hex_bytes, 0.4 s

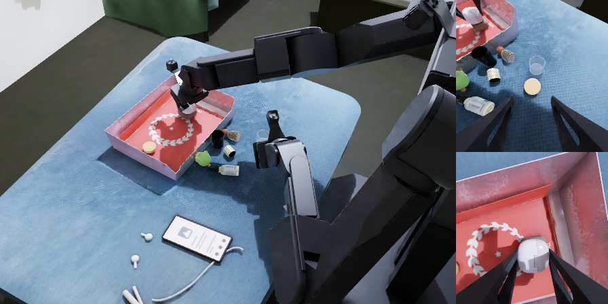R -122 884 985, -22 94 25, 74 0 67, 47. L 114 872 784, -17 71 68, 97 0 24, 62. Camera 928, 0 74 67, 100 0 0

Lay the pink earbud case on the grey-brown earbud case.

8097EA7EC80C80E7F39F48008008008008008005E4
